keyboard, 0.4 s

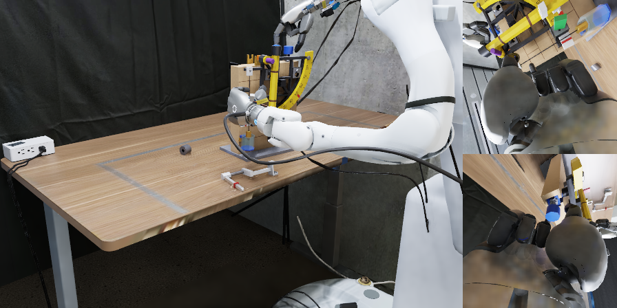R 190 165 1569, 0 100 1, 86 0 -51, 45, tips -85 -136 224, -81 -190 225, -38 -138 130, -17 -140 127, 0 -149 119. L 68 262 1359, 44 3 90, -88 23 42, 30, tips -56 151 219, -57 192 220, -22 149 125, -2 151 121, 15 158 110. Camera 496, 0 32 95, 100 0 0

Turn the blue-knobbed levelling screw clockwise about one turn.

R> d1 w1 q26 z3 L> x1
